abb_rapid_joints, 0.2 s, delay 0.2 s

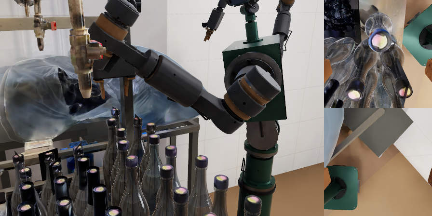R joints 107 43 100 99 -48 75 13, 327 -492 448, 37 3 -93, 2 -100 -2, 72. L joints -52 62 13 -96 -125 92 -21, 465 283 338, 3 -2 -100, -69 -72 0, 70. Base. Head 34 40. Camera -2 1135 606, 32 -89 -31, -94 -34 0
T_ROB_R: MoveAbsJ [107.0,43.5,100.2,99.2,-48.0,74.8,13.1], vmax, fine, tool0;
T_ROB_R: g_MoveTo 71.9;
T_ROB_L: MoveAbsJ [-51.7,62.3,13.1,-96.0,-124.6,91.6,-21.2], vmax, fine, tool0;
T_ROB_L: g_MoveTo 70.1;
Set_base [0.0,0.0,0.0];
Set_head [34.3,40.1];

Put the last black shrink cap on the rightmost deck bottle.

T_ROB_L: MoveAbsJ [-52.3,63.0,12.8,-94.0,-125.2,91.6,-21.2], vmax, fine, tool0;
T_ROB_L: g_MoveTo 70.3;
Set_head [34.2,40.0];
